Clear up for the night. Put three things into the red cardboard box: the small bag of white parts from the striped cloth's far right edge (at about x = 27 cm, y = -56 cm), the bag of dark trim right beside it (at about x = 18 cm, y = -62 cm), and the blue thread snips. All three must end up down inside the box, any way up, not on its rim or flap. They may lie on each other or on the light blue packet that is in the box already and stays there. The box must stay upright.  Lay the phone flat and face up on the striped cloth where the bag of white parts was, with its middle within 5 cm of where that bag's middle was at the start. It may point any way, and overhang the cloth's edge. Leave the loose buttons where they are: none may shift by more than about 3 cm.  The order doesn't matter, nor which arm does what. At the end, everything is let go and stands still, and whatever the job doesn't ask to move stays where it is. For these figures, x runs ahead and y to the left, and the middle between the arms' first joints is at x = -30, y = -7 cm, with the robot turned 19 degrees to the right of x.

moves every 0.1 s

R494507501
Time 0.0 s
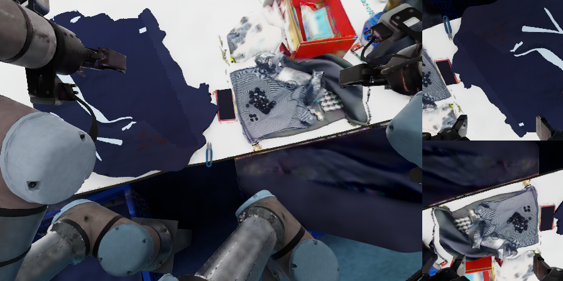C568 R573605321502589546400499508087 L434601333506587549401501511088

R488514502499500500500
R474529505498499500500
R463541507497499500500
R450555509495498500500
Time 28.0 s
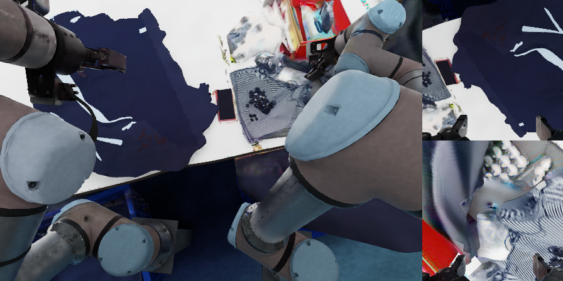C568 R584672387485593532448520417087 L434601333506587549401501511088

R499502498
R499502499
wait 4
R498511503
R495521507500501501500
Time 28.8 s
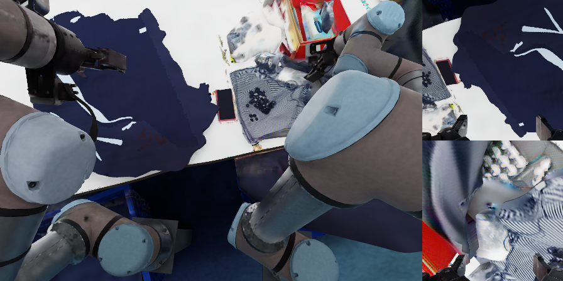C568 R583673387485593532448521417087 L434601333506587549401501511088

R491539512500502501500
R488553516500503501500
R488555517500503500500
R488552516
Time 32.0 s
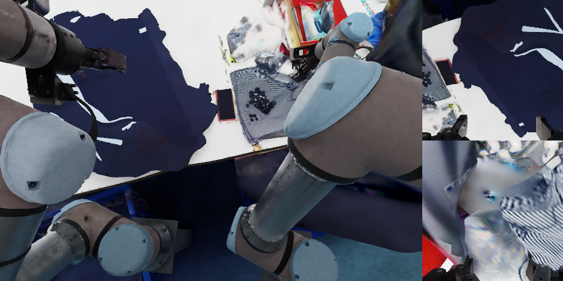C568 R577683394486594532445520419065 L434601333506587549401501511088

R499437510
R499448509
R499464506
R499477504
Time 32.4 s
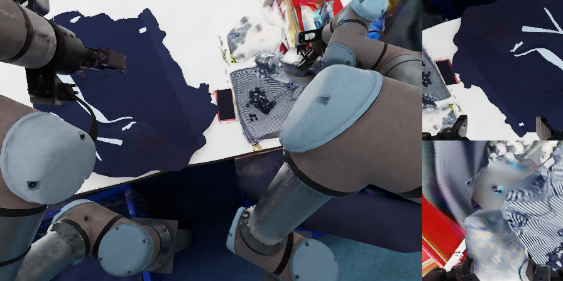C568 R577671396486594532445520419065 L434601333506587549401501511088

R499486503
R499492502
R499494501
R499496501
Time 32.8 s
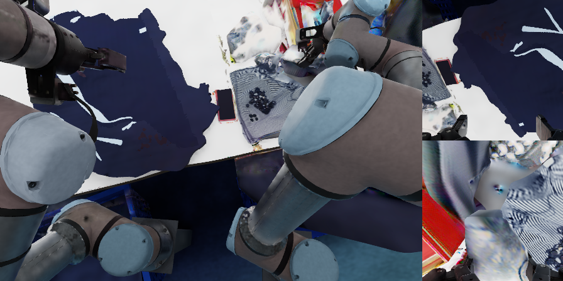C568 R577668397486594532445520419065 L434601333506587549401501511088

R499497501
R500499500
hold
hold
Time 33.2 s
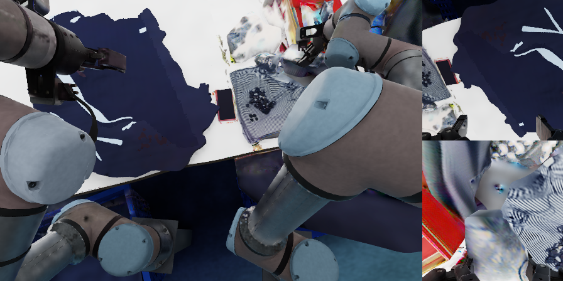C568 R576668397486594533445520419065 L434601333506587549401501511088

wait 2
R504500509500505501490
R509498518500510502490
R517495538501521504490
R525493555501530506490
R531492571501539507490
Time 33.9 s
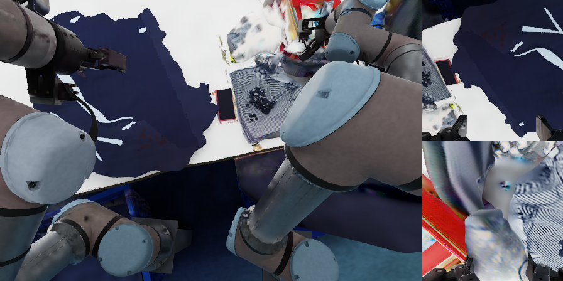C568 R580666404489593535433519428065 L434601333506587549401501511088

R536491582501545508490
R539494592502543507490
R540496599502539507490
R540501604503535506490
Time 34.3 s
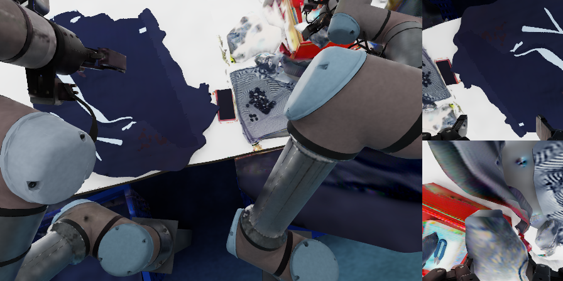C568 R589664426496592539411515456065 L434601333506587549401501511088

R540505606503532505490
R536515599503528504490
R532524591502525504490
R524539571501518503490
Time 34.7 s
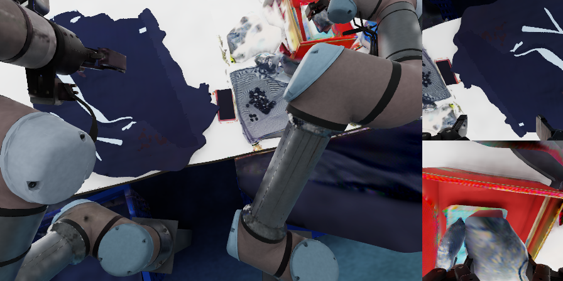C568 R599666450503591542403512480065 L434601333506587549401501511088

R517552554501512502490
R510555536500507501490
R506554524500503500490
R503546515
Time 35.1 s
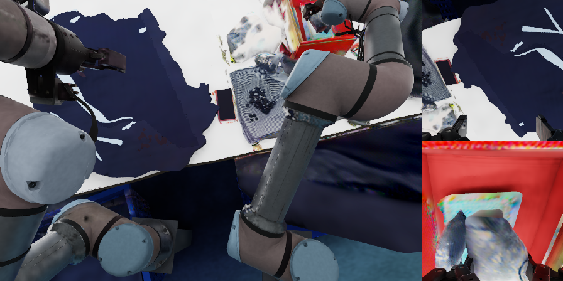C568 R602678460505591542401511487065 L434601333506587549401501511088

R502538510
R501527506
R500517503
R500510502500501500514
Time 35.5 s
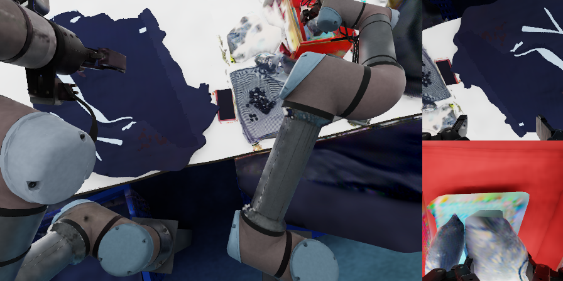C568 R603685462505591542401511487065 L434601333506587549401501511088

R499506501500501500513
R499505500500500500513
R499505500499500500513
R499505500499500500513
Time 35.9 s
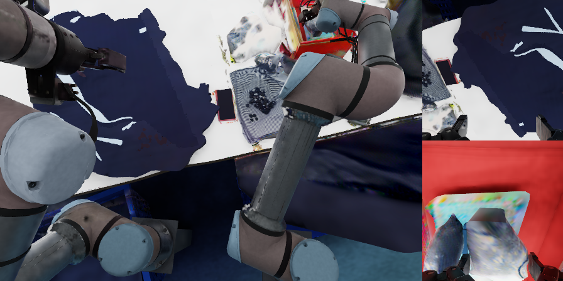C568 R603686462505590542401511488078 L434601333506587549401501511088

R500503500
hold
hold
hold
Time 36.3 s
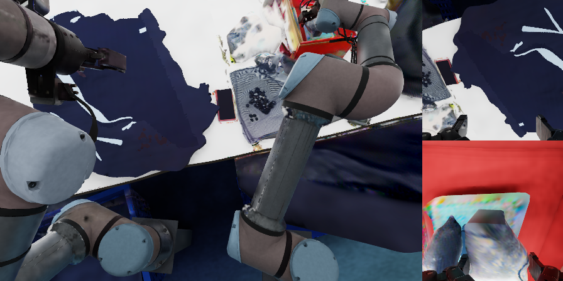C568 R602687462505591542401511488078 L434601333506587549401501511088

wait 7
R499489497
R499479495
R497458489
R496441483
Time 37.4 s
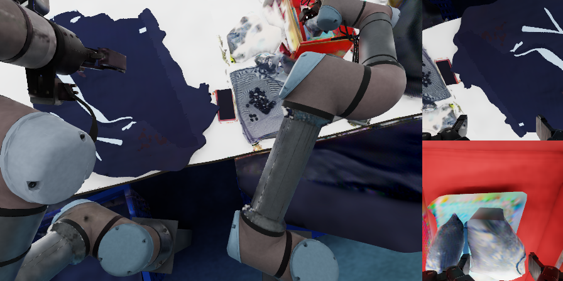C568 R602682461505591542401511488078 L434601333506587549401501511088

R486437470
R476439459
R460452443
R446465431
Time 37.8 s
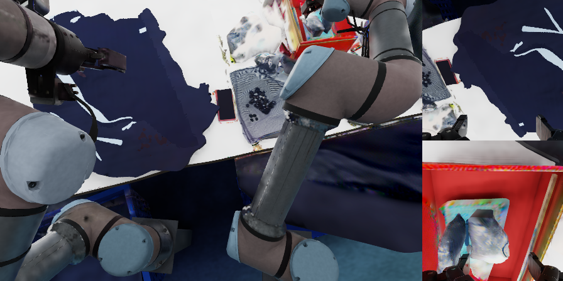C568 R597668452505591542401511488078 L434601333506587549401501511088

R436478422
R430487417
R425496414498500500495
R423502414495499500495
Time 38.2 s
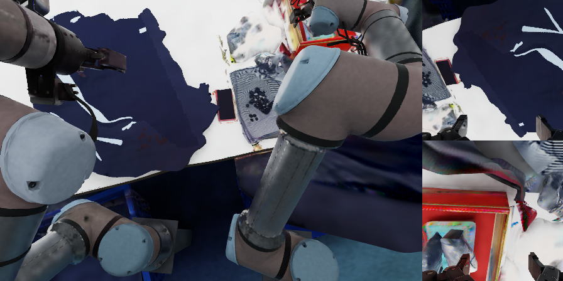C568 R581664434505591541401511488078 L434601333506587549401501511088

R421508414491499501487
R420513416488498501487
R419518417486498501482
R419522418485498501485
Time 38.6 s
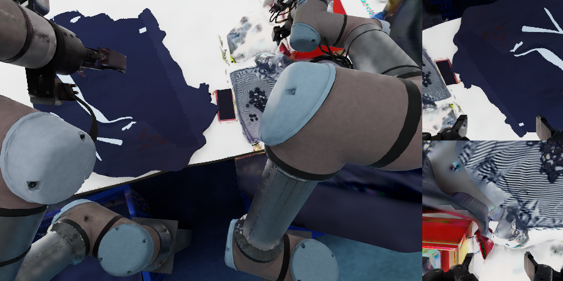C568 R561667414504594533401509485066 L434601333506587549401501511088

R419524419485498501482
R419525419484498501485
R418525419484498501482
R418525419484498501485
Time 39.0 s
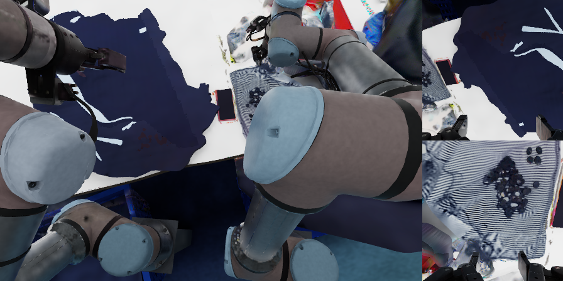C568 R541673395502598521402506483052 L434601333506587549401501511088

R420525420484498501482
R421524422485498501485
R429522429486498501485
R436519436487498501488
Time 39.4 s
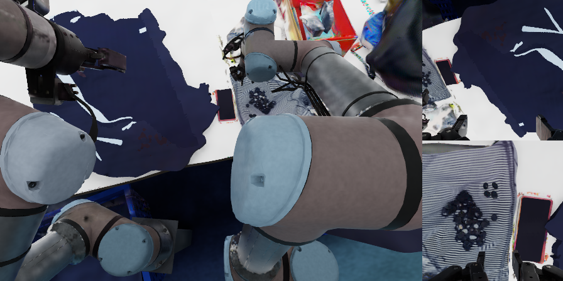C568 R522679377501600508402502481037 L434601333506587549401501511088

R450515449490498501490
R461512461492499500493
R474508474495499500500
R484504484
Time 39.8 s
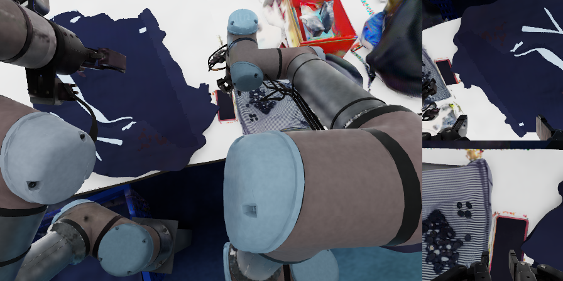C568 R512682367500600501402500479029 L434601333506587549401501511088

R492502491
R496501495
R498500497
hold
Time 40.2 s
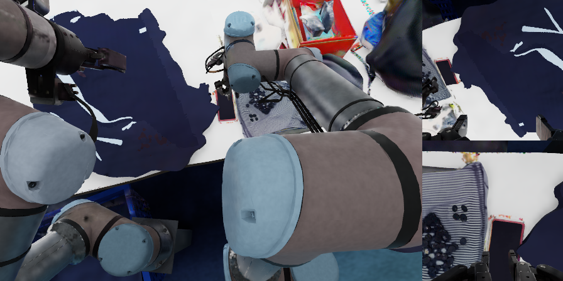C568 R510682365500600500402500479029 L434601333506587549401501511088

hold
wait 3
R499506493
R498512486
R495524471500501500500
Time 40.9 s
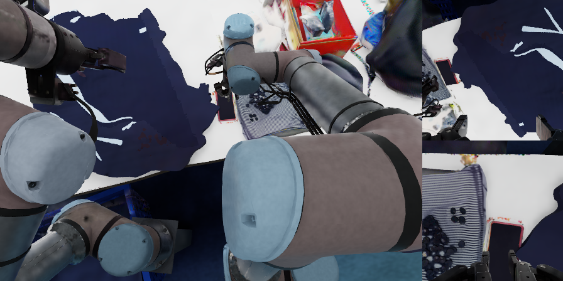C568 R510683363500600500402500479029 L434601333506587549401501511088

R493534459
R492541455
R492544455500502500500
R494544464
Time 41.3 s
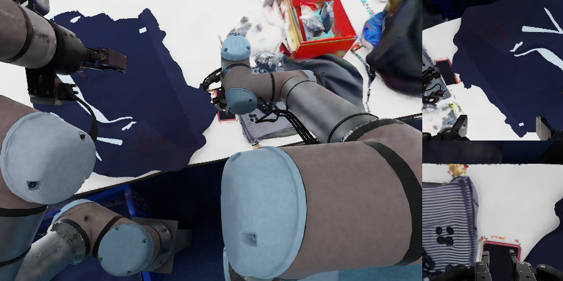C568 R508692353500600500402500480029 L434601333506587549401501511088

R495543472
R497541483
R498541490
R498532500
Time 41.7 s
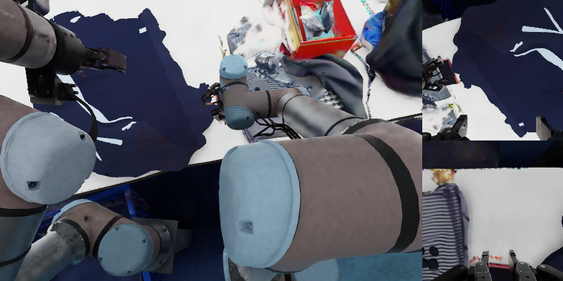C568 R507702348500600500402500481029 L434601333506587549401501511088

R497524508
R496515516
R495509523
R493504534
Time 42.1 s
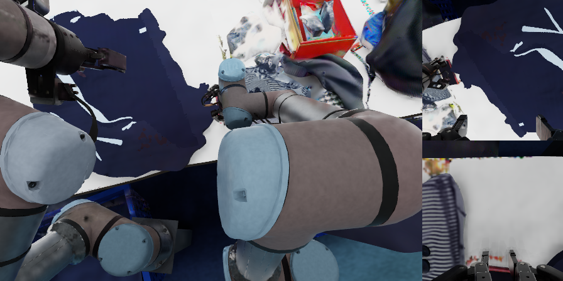C568 R506706351500600500402500481029 L434601333506587549401501511088

R492502543
R490502550
R489501554
R489501556
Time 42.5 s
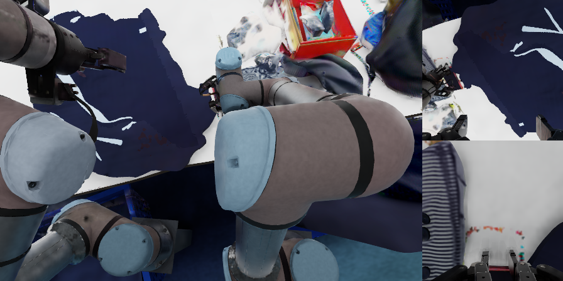C568 R504707362500600500402500481029 L434601333506587549401501511088

R488501557
R490501549
R491502542
R494493527
